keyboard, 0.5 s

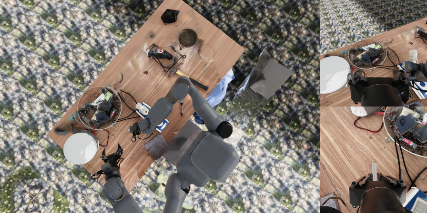R -208 1427 -31, -42 90 -8, -21 -1 98, 12. L -293 1120 -125, -25 77 59, 92 0 40, 86. Camera 1487, 0 99 10, 100 0 0

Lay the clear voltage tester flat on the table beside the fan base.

R> a3 f24 x12
